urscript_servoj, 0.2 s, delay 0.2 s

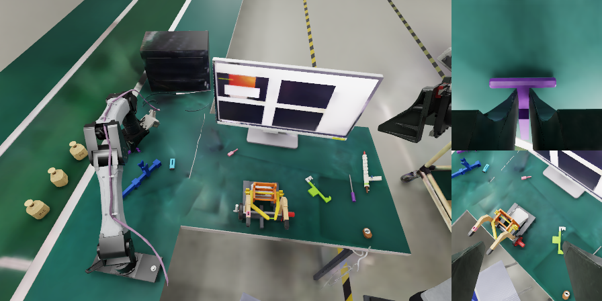R joints 22 98 146 -77 -28 1, 300 -211 475, 54 72 -43, 70 -67 -23, 87. L joints 18 148 131 -73 0 50, 441 590 17, 0 0 -100, -53 -85 0, 11. Camera -141 80 869, 60 11 -79, 18 -98 0
servoj([0.3870, 1.7107, 2.5448, -1.3422, -0.4801, 0.0107]) # right
rq_move(0) # right
servoj([0.3130, 2.5810, 2.2853, -1.2762, -0.0027, 0.8712]) # left
rq_move(222) # left

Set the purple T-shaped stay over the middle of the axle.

servoj([0.4119, 1.6858, 2.4083, -1.2095, -0.4366, 0.1028]) # right
rq_move(19) # right
servoj([0.3050, 2.5710, 2.3569, -1.3601, -0.0073, 0.8592]) # left
rq_move(255) # left
